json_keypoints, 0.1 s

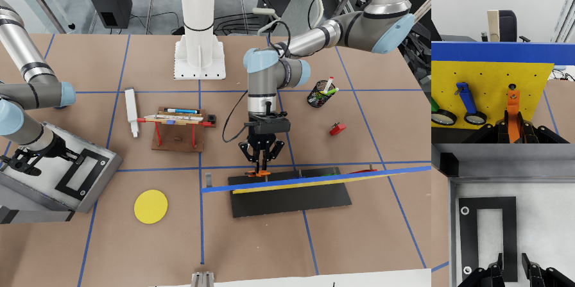R 571 -467 82, -1 0 -100, -43 -90 0, 40. L 676 178 224, 74 4 -67, 5 -100 0, 20. Camera 849 3 804, -41 7 -91, 6 100 5
{"right": {"points": [571.5, -466.6, 202.3, 583.6, -439.3, 82.2, 558.0, -493.7, 82.3]}, "left": {"points": [586.8, 173.0, 304.0, 676.9, 157.6, 223.7, 674.7, 197.5, 223.6]}}

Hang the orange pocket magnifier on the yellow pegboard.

{"right": {"points": [571.6, -466.5, 202.2, 583.7, -439.2, 82.1, 557.9, -493.9, 82.3]}, "left": {"points": [590.8, 173.1, 301.4, 680.2, 167.7, 220.9, 679.1, 187.8, 220.9]}}
